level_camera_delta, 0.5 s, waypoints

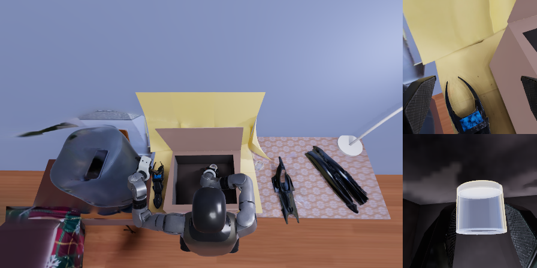R 40 1188 403, 21 76 61, -95 2 30, 42. L -260 1049 391, 33 59 73, 92 -5 -38, 82. Camera 1219, -2 88 47, 100 2 0

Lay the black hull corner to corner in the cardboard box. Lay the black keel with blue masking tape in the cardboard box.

R499497500500501501517 L494520481489488500494
